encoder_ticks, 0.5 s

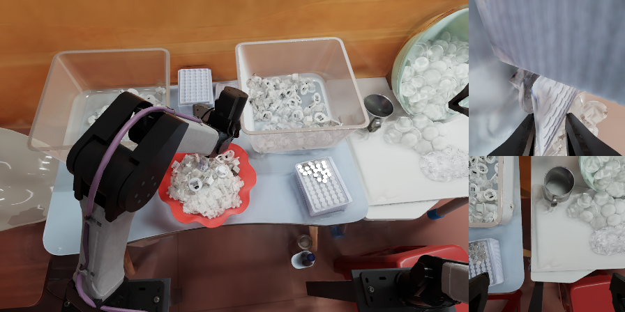R joints -12 74 92 -80 -5 -12, 274 -353 314, 47 0 -88, 2 -100 1, 90. L joints -34 128 68 21 -17 -109, 479 53 25, 79 -16 -60, 60 -2 80, 22. Camera 23 78 652, 44 -4 -90, -4 -100 2
1910,2894,3089,1142,1987,1909,90,1667,3504,2826,2288,1850,808,22

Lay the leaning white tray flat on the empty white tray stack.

1910,2894,3089,1142,1987,1909,90,1667,3504,2826,2288,1850,808,8
